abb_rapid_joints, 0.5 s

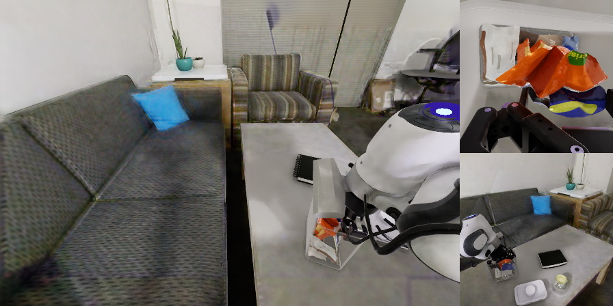R joints 36 72 -15 -109 3 190 144, 530 139 89, 27 -14 -95, 85 -44 30, 82. Camera 274 480 508, 82 -14 -55, -18 -98 -1
MoveAbsJ [36.0,72.2,-15.4,-109.3,3.4,190.4,144.4], vmax, fine, tool0;
g_MoveTo 82.4;

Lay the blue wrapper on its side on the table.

MoveAbsJ [23.2,67.5,-6.3,-108.3,-1.9,181.3,138.0], vmax, fine, tool0;
g_MoveTo 67.6;
